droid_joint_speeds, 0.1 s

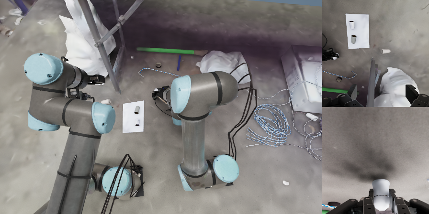R joints 95 -58 133 -210 -71 -18, 556 26 39, 64 39 -66, -51 86 0, 29. L joints 72 -127 111 -103 -81 -14, 374 304 428, 50 1 -87, 1 100 1, 88. Camera -86 40 1007, 47 -3 -88, -11 -99 -2

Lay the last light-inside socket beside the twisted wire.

[0.15, -0.42, -0.40, 1.51, -0.33, -0.16, 1.00, 0.00, 0.00, 0.00, 0.00, 0.00, 0.00, 0.00]
